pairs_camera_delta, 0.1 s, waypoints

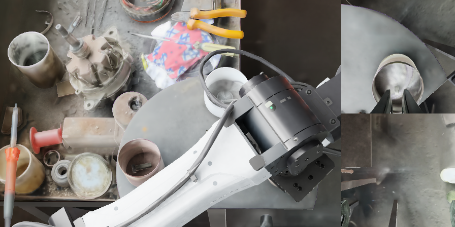R 344 -11 623, 11 -7 99, 99 1 -11, 98. L 161 71 669, 23 24 94, 67 66 -33, 13. Camera 905, -11 -41 -91

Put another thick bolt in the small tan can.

R: position x=+0 y=+0 z=+0 | L: position x=+4 y=+3 z=+11 rotation rx=-1.5 ry=-0.8 rz=+0.6 grip=-1
